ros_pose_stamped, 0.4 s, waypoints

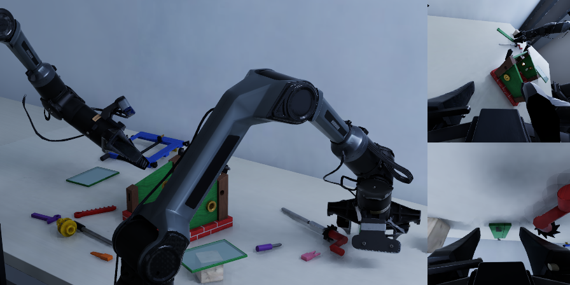R 522 -375 23, 57 27 -77, -42 91 0, 81. L 391 116 92, 27 -81 -51, -70 -53 47, 100. Camera -577 -894 577, 73 61 -31, 64 -77 0
right_pose: {position: {x: 0.5216, y: -0.3755, z: 0.0226}, orientation: {x: -0.202, y: 0.920, z: 0.073, w: 0.328}}
right_gripper: {position: 0.0810}
left_pose: {position: {x: 0.3907, y: 0.1161, z: 0.0923}, orientation: {x: 0.822, y: -0.285, z: 0.301, w: 0.390}}
left_gripper: {position: 0.0996}

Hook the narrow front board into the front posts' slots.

right_pose: {position: {x: 0.5322, y: -0.3711, z: 0.0128}, orientation: {x: -0.201, y: 0.917, z: 0.078, w: 0.334}}
right_gripper: {position: 0.0817}
left_pose: {position: {x: 0.3902, y: 0.1165, z: 0.0925}, orientation: {x: 0.822, y: -0.287, z: 0.300, w: 0.390}}
left_gripper: {position: 0.0998}
